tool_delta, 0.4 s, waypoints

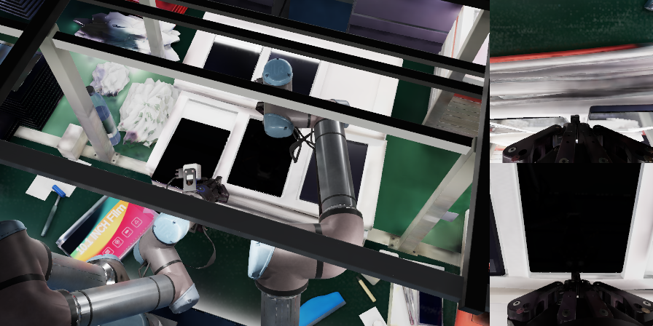R 99 1314 833, 5 99 15, -96 0 29, 1. L -79 1291 610, 33 63 71, -91 0 42, 1. Camera 1493, 0 89 46, 100 0 0

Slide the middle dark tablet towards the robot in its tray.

R546501492500510500499 L500500500500500500499
